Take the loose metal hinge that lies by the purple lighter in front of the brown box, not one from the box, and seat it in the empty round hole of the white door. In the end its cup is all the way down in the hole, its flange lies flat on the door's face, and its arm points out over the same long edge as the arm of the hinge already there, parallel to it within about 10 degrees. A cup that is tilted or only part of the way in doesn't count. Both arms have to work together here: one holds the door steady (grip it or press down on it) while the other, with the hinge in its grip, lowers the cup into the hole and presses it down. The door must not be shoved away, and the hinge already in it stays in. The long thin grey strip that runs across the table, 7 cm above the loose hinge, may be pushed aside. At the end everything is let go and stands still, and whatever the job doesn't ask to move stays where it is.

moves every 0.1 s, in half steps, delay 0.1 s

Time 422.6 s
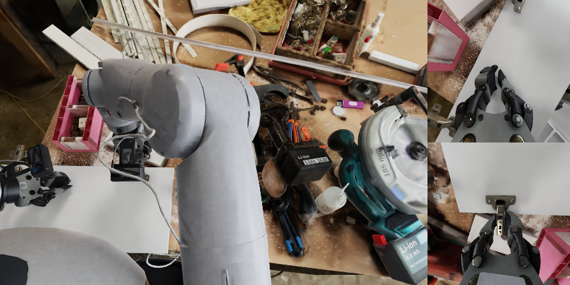C566 R450680313500595468400500499016e497572291 L407680300560574530545500411000e333631212

R503504497
R501504498
R500500500
hold
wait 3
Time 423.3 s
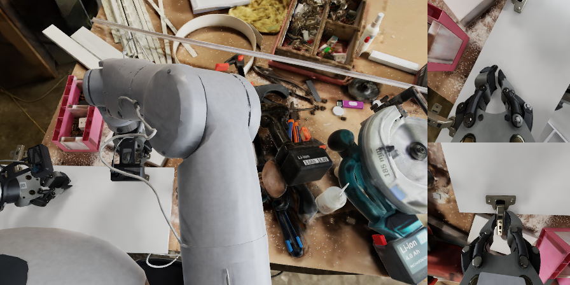C566 R450680313500595468400500499016e497572291 L407680300560574530545500411000e333631212

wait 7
R500500500500500500521
R500500500500500500521
R500500500500500500518
hold
hold
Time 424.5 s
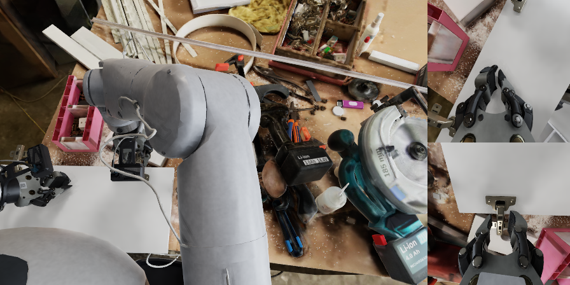C566 R450680313500595468400500499035e497572291 L407680300560574530545500411000e332631212

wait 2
R500494500 L498500501
R500488500 L498496501
R501474502502500499509 L499486498
R499462504502500499509 L500478500
R498450509501502502514 L501466502
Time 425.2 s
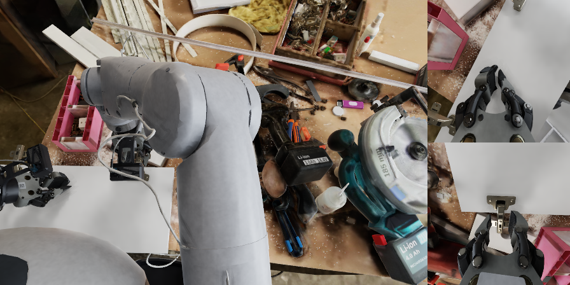C566 R450676313501595468400500498043e497570290 L406679300560575529545499411000e332630212

R499444513501502502509 L501462504
R500446515500500500512 L501464504
R500452515502500499507 L501468504
R500468515502500501507 L501476504
